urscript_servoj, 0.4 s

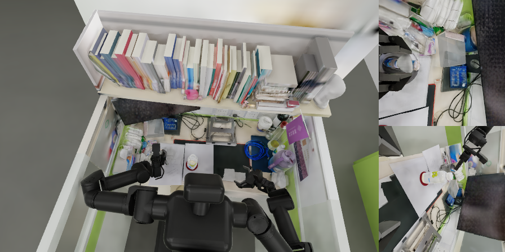R joints 50 -42 -25 -131 -27 7 48, 274 -235 201, 45 79 -42, 87 -50 0, 106. L joints -16 76 -56 -134 88 3 62, 375 268 141, 69 9 -72, 13 -99 0, 35. Camera -101 50 1435, 48 3 -88, 9 -100 2
servoj([0.8813, -0.7275, -0.4379, -2.2820, -0.4657, 0.1280, 0.8398]) # right
rq_move(2) # right
servoj([-0.2778, 1.3229, -0.9835, -2.3356, 1.5310, 0.0440, 1.0742]) # left
rq_move(171) # left

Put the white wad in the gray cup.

rq_move(1) # right
servoj([-0.2770, 1.2949, -1.0002, -2.3006, 1.5008, 0.0625, 1.0395]) # left
rq_move(255) # left
